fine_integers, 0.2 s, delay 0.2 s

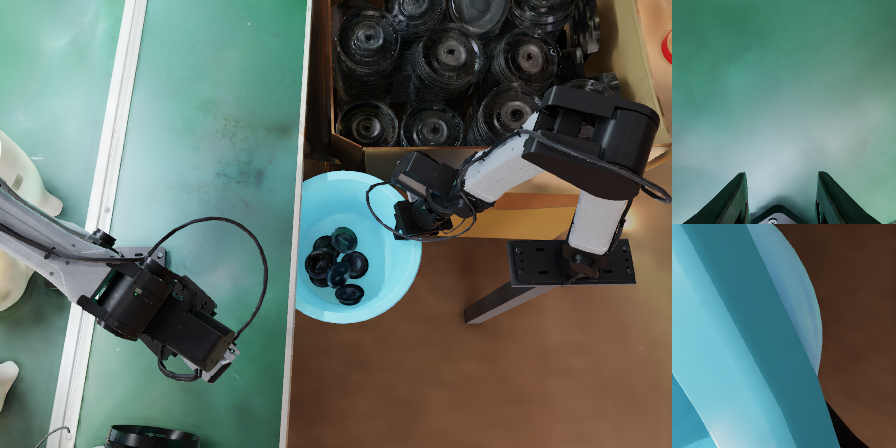R 81 -121 -84, -11 38 -92, 23 -89 -40, 17. L -107 228 91, 1 0 -100, -74 68 0, 35. Camera -206 7 924, 29 0 -96, -1 -100 0
8052,-12053,-8397,-27157,-3533,910,1698,-10742,22832,9141,-12589,28726,-47,3482

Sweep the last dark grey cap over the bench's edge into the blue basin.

6836,-18516,-8619,-27275,-3694,889,0,-10741,22833,9139,-12589,28725,-47,3411
